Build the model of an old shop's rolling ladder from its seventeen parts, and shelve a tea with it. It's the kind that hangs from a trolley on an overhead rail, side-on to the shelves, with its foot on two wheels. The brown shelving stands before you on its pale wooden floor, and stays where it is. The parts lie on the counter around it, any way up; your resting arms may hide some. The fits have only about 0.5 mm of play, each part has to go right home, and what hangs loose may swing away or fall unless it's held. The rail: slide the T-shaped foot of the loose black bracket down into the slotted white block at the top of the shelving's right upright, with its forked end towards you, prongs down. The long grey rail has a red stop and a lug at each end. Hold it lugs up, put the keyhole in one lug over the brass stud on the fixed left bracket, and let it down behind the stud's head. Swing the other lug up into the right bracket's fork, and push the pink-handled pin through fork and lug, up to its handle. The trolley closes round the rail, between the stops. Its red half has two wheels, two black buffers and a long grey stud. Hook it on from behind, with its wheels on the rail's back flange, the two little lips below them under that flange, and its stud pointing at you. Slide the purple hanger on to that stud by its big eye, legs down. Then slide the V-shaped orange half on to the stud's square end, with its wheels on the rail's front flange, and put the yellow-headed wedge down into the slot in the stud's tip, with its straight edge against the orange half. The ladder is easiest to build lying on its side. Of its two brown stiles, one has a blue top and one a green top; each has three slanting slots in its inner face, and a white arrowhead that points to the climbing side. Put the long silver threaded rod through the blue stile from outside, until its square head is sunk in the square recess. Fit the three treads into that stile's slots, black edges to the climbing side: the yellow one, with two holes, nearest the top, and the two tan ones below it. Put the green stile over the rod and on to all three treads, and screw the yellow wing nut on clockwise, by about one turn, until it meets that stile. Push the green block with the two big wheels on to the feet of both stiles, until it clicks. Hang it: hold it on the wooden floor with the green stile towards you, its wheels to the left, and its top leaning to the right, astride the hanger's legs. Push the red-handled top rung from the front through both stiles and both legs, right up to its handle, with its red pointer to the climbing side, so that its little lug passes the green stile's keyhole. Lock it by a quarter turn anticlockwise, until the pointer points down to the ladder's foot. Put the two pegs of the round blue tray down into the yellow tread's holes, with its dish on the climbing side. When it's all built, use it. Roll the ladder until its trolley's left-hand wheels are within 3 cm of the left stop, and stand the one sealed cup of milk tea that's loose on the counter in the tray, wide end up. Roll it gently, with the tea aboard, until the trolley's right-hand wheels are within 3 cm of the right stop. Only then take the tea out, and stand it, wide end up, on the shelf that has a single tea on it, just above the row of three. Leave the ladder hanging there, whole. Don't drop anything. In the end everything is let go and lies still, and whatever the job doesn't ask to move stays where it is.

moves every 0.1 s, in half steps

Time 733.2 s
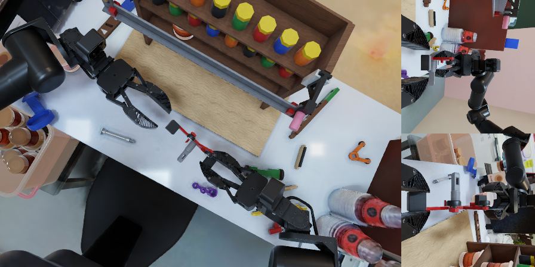C583 R518667249427542553563513576027e552636129 L492653271577508436437489423041e376643258

L505502496
hold
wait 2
L516504490
L528506482499500503500
L521504482
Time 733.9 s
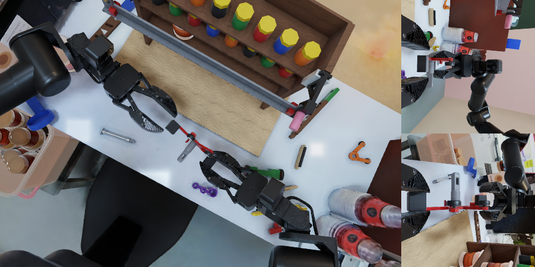C583 R518667249427542553563513576027e552636129 L495654269577508436437488423041e377644258

L516502486
L517502488
L516500486
L511500490
L507500491
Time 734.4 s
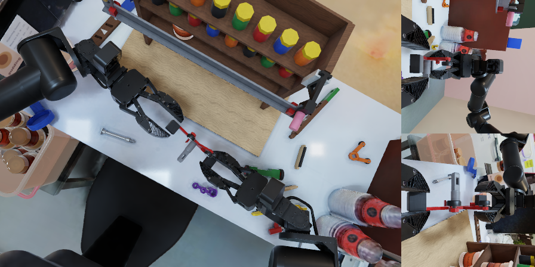C583 R518667249427542553563513576027e552636129 L499654265576508436437487423041e379645258

L508500493
L508502493
L508502493
L508500493
L508500493
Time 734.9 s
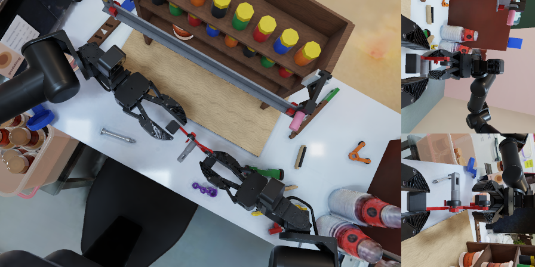C583 R518667249427542553563513576027e552636129 L501654264576508436437487423041e380645257

L505500496500500500460
L501500497500500500460
L500500500500500500470
L500500500500500500475
L500500500500500500475
L500500500500500500475
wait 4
R499500498500500500514
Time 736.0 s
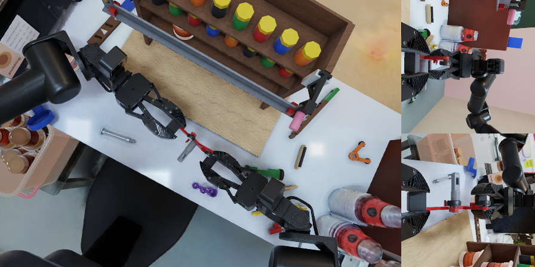C583 R518667249427542554563513576027e552636129 L501654263576508436437487423027e381646257

R499500498500500500513
R500502500500500500511
R503502501500500500505
hold
hold
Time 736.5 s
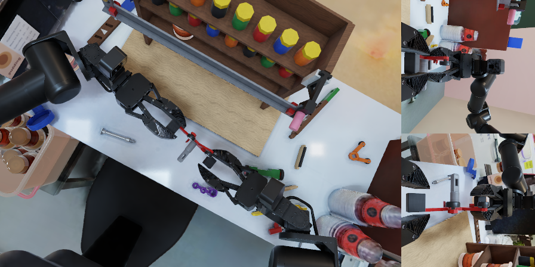C583 R517667248426542553563513577038e552636129 L501655263576508436437487423027e381646257

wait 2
R516494490 L498498524497496492490
R531484479 L493498547493492487490
R538482474 L492502567490488484490
R531486474 L491502582491486482490
R526490478 L491500575492486484490
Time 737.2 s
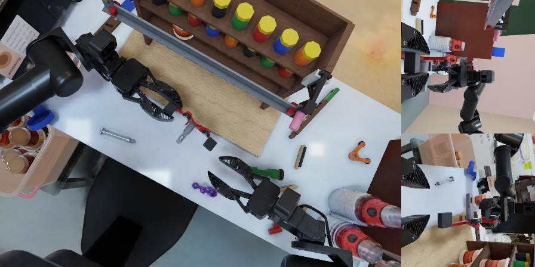C583 R524663244426542553563513577039e552632126 L499654276581494441441491420027e385648256

R524494483499500496500 L494496568492486484490
R517500483497498492500 L494494572493486481490
R514502485497498492500 L496496572493486481490e547514496
R502514487496494489500 L502488571495488485490e553506505
R495526485494488483500 L509480573497490486490
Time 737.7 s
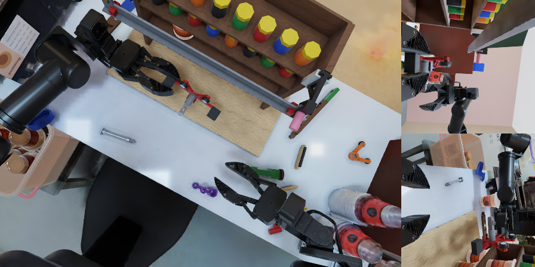C583 R527665240428549549561510579039e554628124 L499653293584479451449494414027e396650256

R488528485493486481500 L509476573499490485490
R488532485491488480500 L515470567502494489490
R489540481490486478500 L520464563504496492490
R490536482493488481500 L519462555506496494490
R488542477491486480500 L513460536505498496490
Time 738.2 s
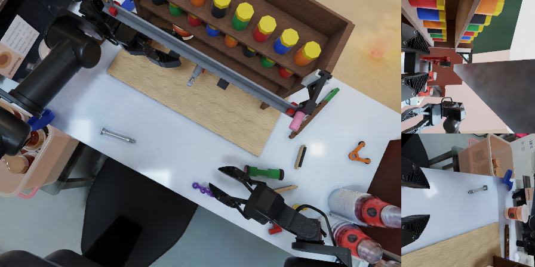C583 R525675235434565537553506585039e560623126 L503645308585473454452500412027e407645264

R487554469489482474500 L509454525
R485562465489480470500 L505448513
R483562464490482472500 L499446504
R485536476492488484500 L497466499e475492509
R487530481495490487500 L496490499e486492507
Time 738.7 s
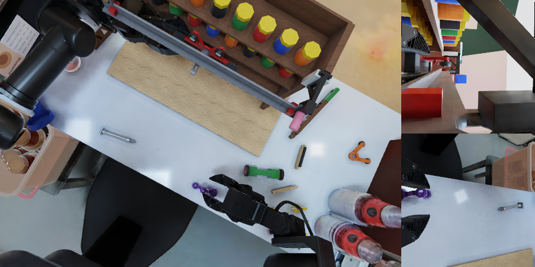C583 R523688228446581523542503591039e564619130 L504635310585473454452501412027e405642267

R491536482498490482500 L499504498
R486536479496490482500
R489520487497492491500
R488514496
R490518501
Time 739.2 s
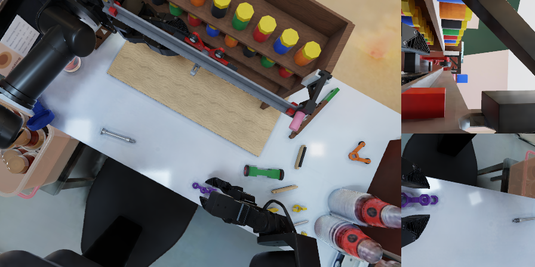C583 R520695225453586518536501593039e565619131 L504635310585473454452501412027e405642267

R490518501
R492514503
R493512505501500497500
R493510505
R492508503
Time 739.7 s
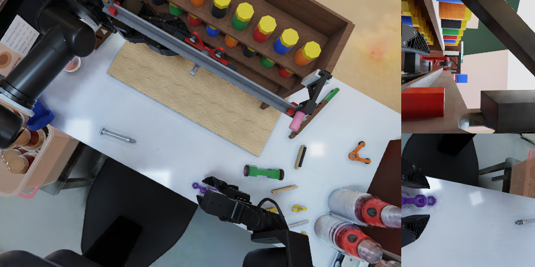C583 R519698225454587518536500593039e564622132 L504635310585473454452501412027e405642267

R494508502
R494510502
R497508503 Le494494506
R499504503 Le494494506
hold
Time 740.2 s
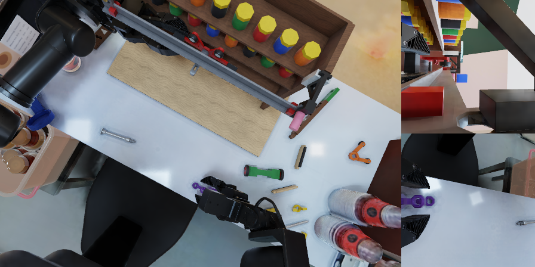C583 R518700225454587518536500593039e563623132 L504635310584473453452501412027e404641268

hold
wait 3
L499500498
L497500499501496502490
L497500497
L496502495501496502490
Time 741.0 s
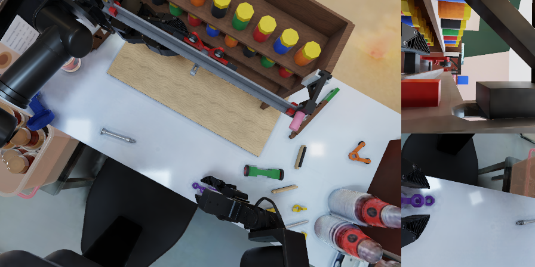C583 R518700226454587518536500593039e563623132 L503635310586474456454501411027e402642267

L497500492
L493502487
L495502491
L495502493
L495500493
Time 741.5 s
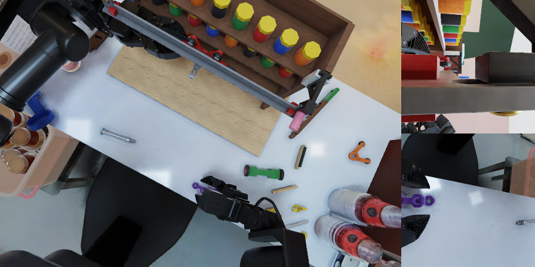C583 R518700226454587518536500593039e563623132 L502635308586475456455501411027e399643266

L495500493
L495502493
L495504493
L496504495
hold
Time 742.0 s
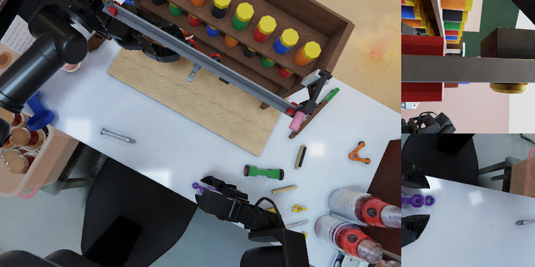C583 R518700226454587518536500593039e563624133 L502636307586475456455501411027e397644265

hold
hold
R491514503
R483530506
R477536506
R479538505
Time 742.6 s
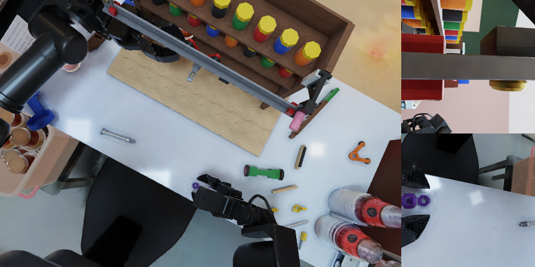C583 R515705227454587518536500593039e561628134 L501636307586475456455501411027e397644265

R482530504
R486522503
R493510505500500500461
R497502503498500501461
R502502499498500501471
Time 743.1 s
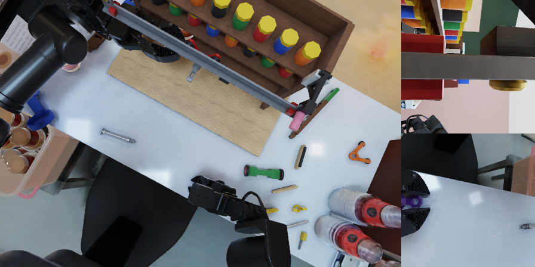C583 R512709228453587518536500593019e559631135 L501636307586475456455501411027e397644265

R502502499500500500482
R502502499499500498482
R501502497499500498482
R501488497
R503476497
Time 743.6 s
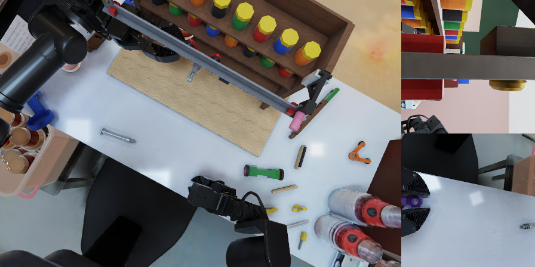C583 R512708228454587518536500593019e559631135 L501636307586475456455501411027e397644265

R502458499
R502448499
R500464500
R500488500
hold
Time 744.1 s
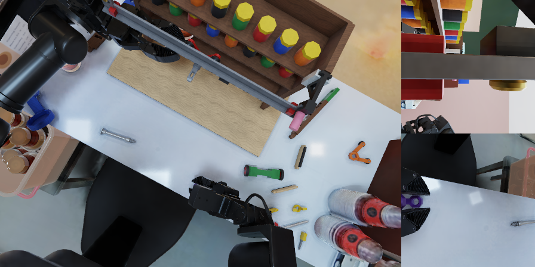C583 R513701228454587518536500593019e561629135 L501636307586475456455501411027e397644265

hold
R501494508504496494490
R502490518509492488490
R502480529516484484490
R501476538518480479490
R501474540519478476490
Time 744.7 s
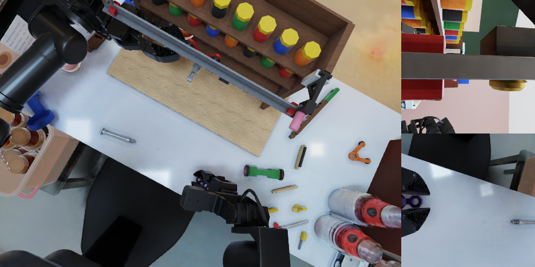C583 R514697234465591523524485596019e562629139 L501636307586475456455501411027e397644265

R498472541519478476490
R499472539519480474490
R497470539519480474490
R494470538517480475490
R495470540519480474490
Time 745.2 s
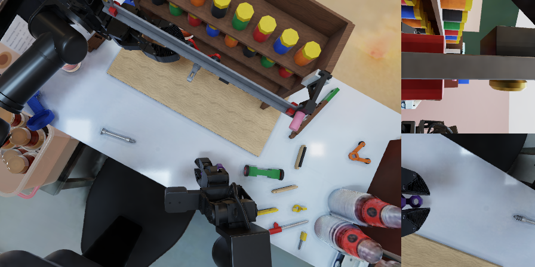C583 R515690245483592534501466594019e563631146 L501636307586475456455501411027e397644265

R492470539519480474490
R492470537516480473490
R492468537518482472490
R492468537518482472490
R489470534515482471490
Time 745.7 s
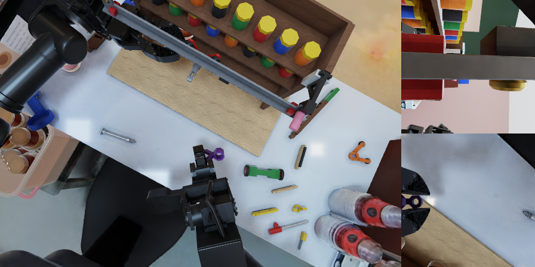C583 R515683253499589546478455586019e562634153 L501636307586475456455501411027e397644265

R490468537515484469490
R487470536515486469490
R487470536517486469490
R486470533515486469490
R486470533515488469490
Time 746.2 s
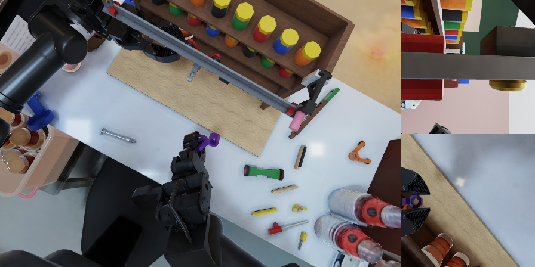C583 R513674263519577561451453574019e558639163 L501636307586475456455501411027e397644265

R486468533515490469490
R483470531514490467490
R483468531514490467490
R483470531514490467490
R483470531514490467490
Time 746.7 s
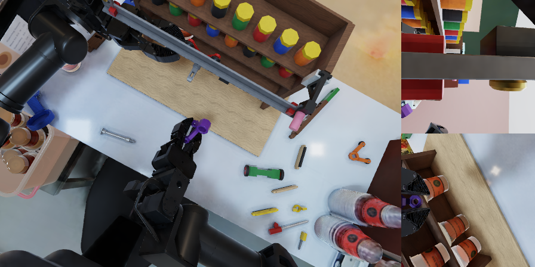C583 R509665272534560573432462563019e553643172 L501636307586475456455501411027e397644265

R483470529513492466490
R483468529513492466490
R482470528514492467490
R486472526513494466490e473516514
R483474525513494466490e472520510
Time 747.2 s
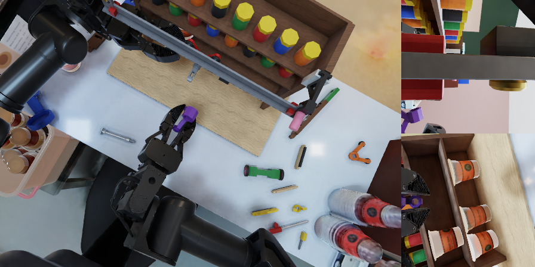C583 R505657279544536582419478554019e548646179 L501636307586475456455501411027e397644265

R485478522512494468490
R486478522511494466490
R489478523511496466490
R488480521511496466490e480512505
R501488527507498478490e482514496
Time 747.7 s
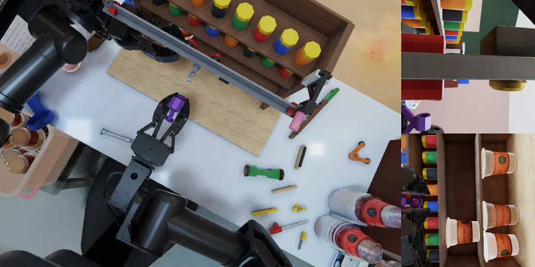C583 R502651285548513587413497549019e545647183 L501636307586475456455501411027e397644265

R512502528502500493490
R517496524
R514496521
R511496519e492508494
R510496518e489510493
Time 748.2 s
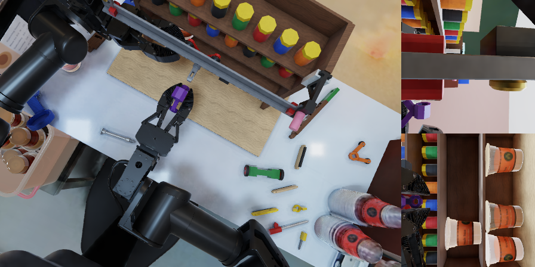C583 R505651290548511587412499548019e543648183 L501636307586475456455501411027e397644265

R510502511
R508500512
R506500511
R507496513
R508496512
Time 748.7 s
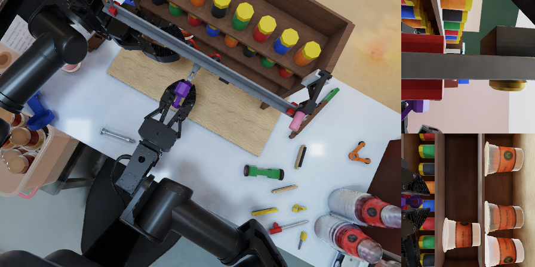C583 R506651293548512587413499549019e542649183 L501636307586475456455501411027e397644265

R507496508e494506494
R503498503e493506492
hold
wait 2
R503498501
R505498502
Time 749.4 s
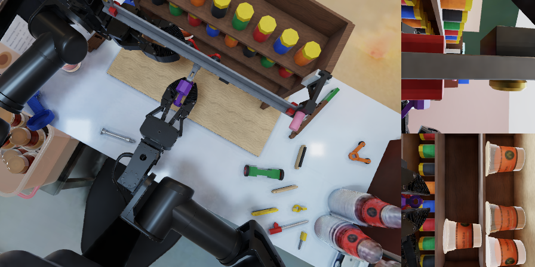C583 R507651294548511587413499549019e542649182 L501636307586475456455501411027e397644265

R507498508
R511498513
R512498515
R512498515
R511498519
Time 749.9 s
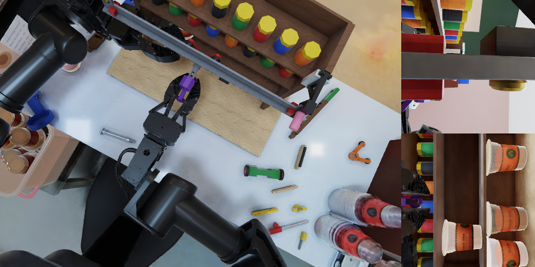C583 R509651297548512587413499549019e542649183 L501636307586475456455501411027e397644265

R512498523
R515498524
R515498524
R514496521
R510496518
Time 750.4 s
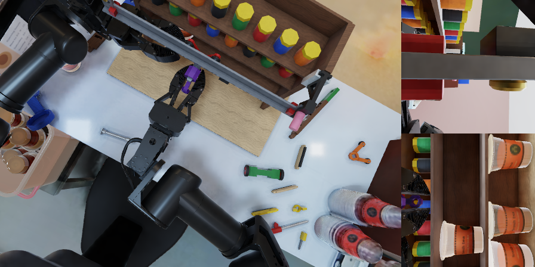C583 R512651302548512587413499549019e542648185 L501636307586475456455501411027e397644265

R510498518
R510498518
R510498516
R508498512
R508498512
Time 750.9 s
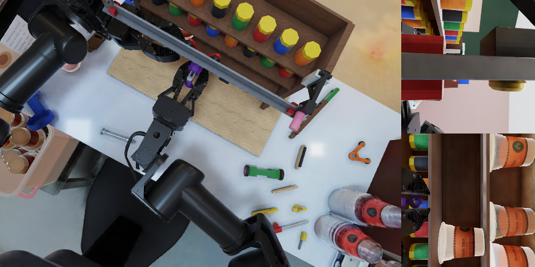C583 R513651305548512587413499549019e542647187 L501636307586475456455501411027e397644265

R507498513
R508498512
R506498511
R505498507
R503498503
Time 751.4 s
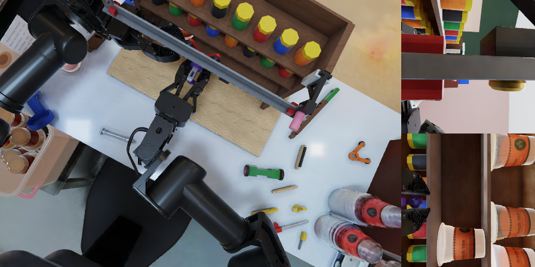C583 R515651307548512587413499549019e542647188 L501636307586475456455501411027e397644265

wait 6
R501498502500500500517
R500498500500500500517
R500500500500500500514
R499502498498500501506
hold
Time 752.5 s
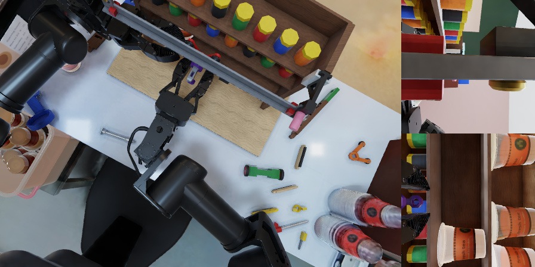C583 R515651307548512587413499549034e542647188 L501636307586475456455501411027e397644265

hold
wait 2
R489498481
R478494461
R468496450
R467498448
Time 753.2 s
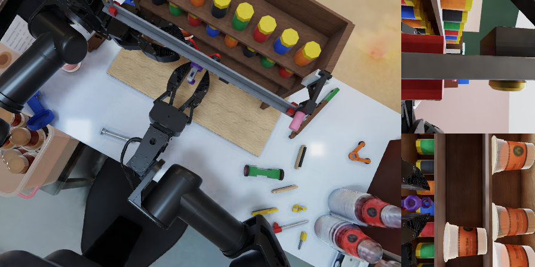C583 R512649301549512586413499549034e543647186 L501636307586475456455501411027e397644265

R480522467494500502500
R493546486487502505500
R520558497483508506500
R539558501482510509500
R547558502482512509500
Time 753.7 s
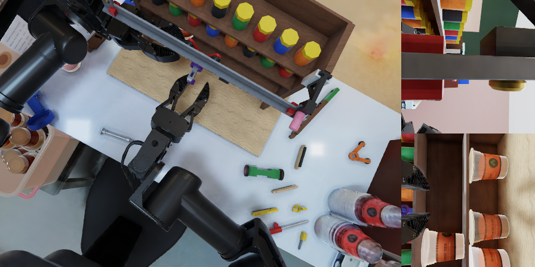C583 R514660297552525582416500554034e542649183 L501636307586475456455501411027e397644265

R532538501489508506500
R540528494489508506500
R555532487488510508500
R571530484489514510500e510502473
R546524486492510507500e503504480
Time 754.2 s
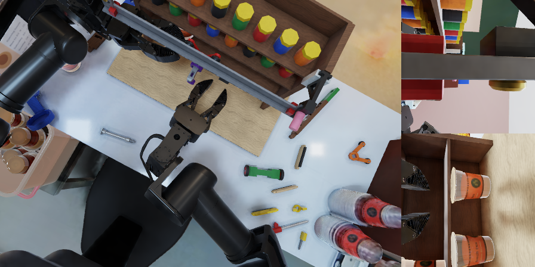C583 R527668295557537574421500561034e544648180 L501636307586475456455501411027e397644265

R547520483494508506500
R557524480490510508500
R571524479490512508500
R548516485493508505500
R549516483493508505505
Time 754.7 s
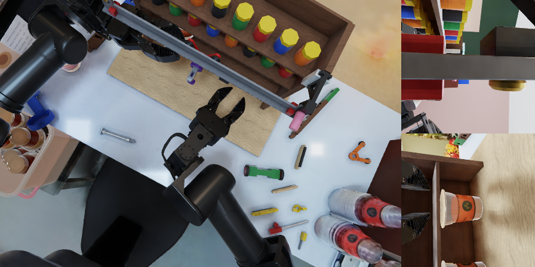C583 R539672292559544567425500566034e548647176 L501636307586475456455501411027e397644265

R558520477492510507505
R572518475492512507500
R549514483493508505500
R549512483495508504500
R558518477492508507500
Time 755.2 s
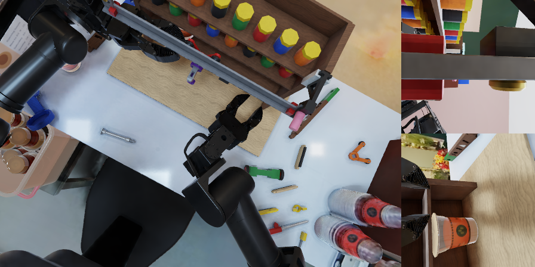C583 R552676287561552560430500571038e552644172 L501636307586475456455501411027e397644265

R573518472492512507500
R551510482495508504500
R548512481495508504500
R559516475492508507500
R572518470492510507500
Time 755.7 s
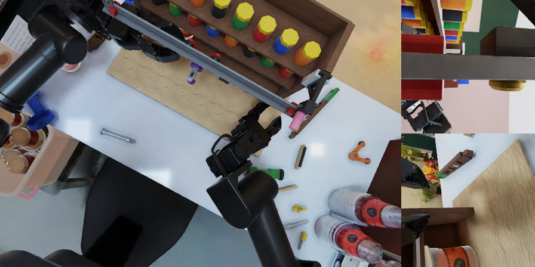C583 R569680280562560551436501577038e558640167 L501636307586475456455501411027e397644265

R552510479495508504500
R548512481495508504500
R557514476494510506500
R572514470492512507500
R550510480495508504500
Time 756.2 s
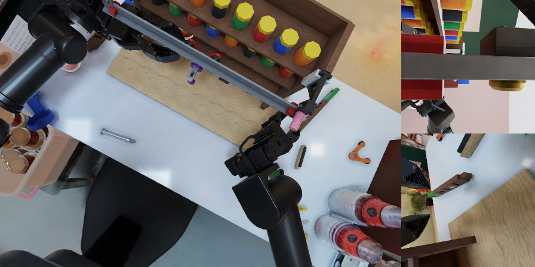C583 R581682275562566543442502581038e561636164 L501636307586475456455501411027e397644265

R552506479495508504506
R559512475494508508506
R575508472494510506500
R552506479497508503500
R550506480498508505500
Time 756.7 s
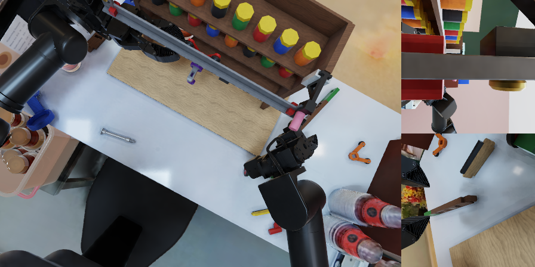C583 R596685269561571535448502585044e565632162 L501636307586475456455501411027e397644265

R556512474494510508500
R573510468494512506500
R552506479498508505500
R551506478498508505500
R556510474496508508500
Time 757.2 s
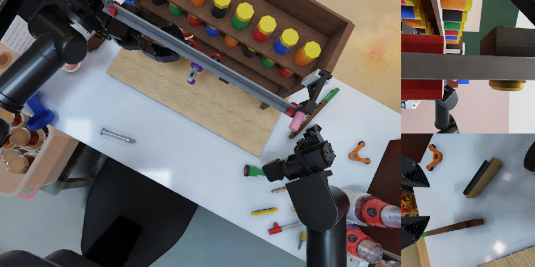C583 R610687263559576528454502589044e567628161 L501636307586475456455501411027e397644265

R571508467494512508500
R551504476496508506500
R551504476498508505500
R557512469498510507500
R570510463496514508500
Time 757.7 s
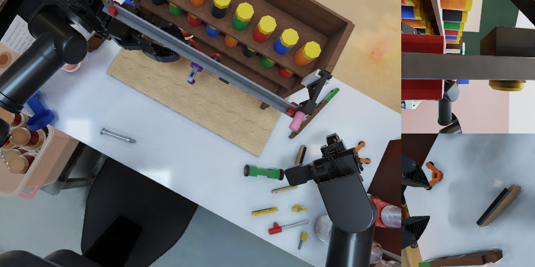C583 R624689256555581521462502592044e570624162 L501636307586475456455501411027e397644265

R548508474496510508500
R547508477499510509500
R548514474500510511500
R551514471499512509500
R541510479501510508500
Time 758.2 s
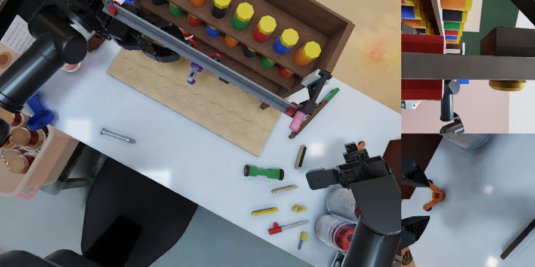C583 R637692249551585515470501595044e571622165 L501636307586475456455501411027e397644265

R521508488500506506500
R515514495
R511522502
R510524499
R508518499499502503500
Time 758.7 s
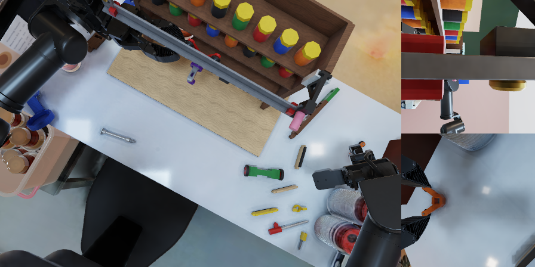C583 R641695248549586514472500596044e571621168 L501636307586475456455501411027e397644265

R506516500
R505512502
R504514501
R504514501
R504514501
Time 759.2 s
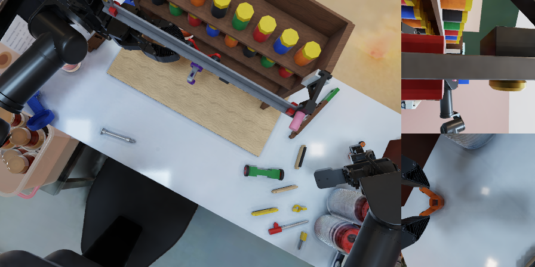C583 R643698248549586514473500596044e571621171 L501636307586475456455501411027e397644265

R503510501
R500506500
R498504501
R496504501
R496504499
R497504499
R497504499
